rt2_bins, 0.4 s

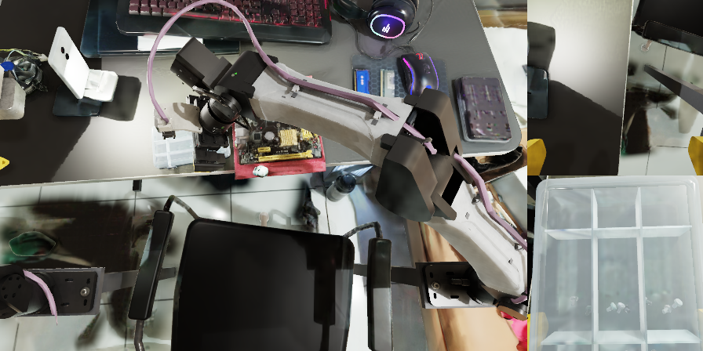R 290 133 15, -9 54 -84, 99 16 0, 94. L 233 362 200, 2 -18 -98, -99 -15 1, 94. Camera 53 -1 559, 28 -1 -96, -2 -100 1

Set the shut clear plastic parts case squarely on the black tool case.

0 129 128 127 128 128 128 0 128 128 128 128 128 128 0
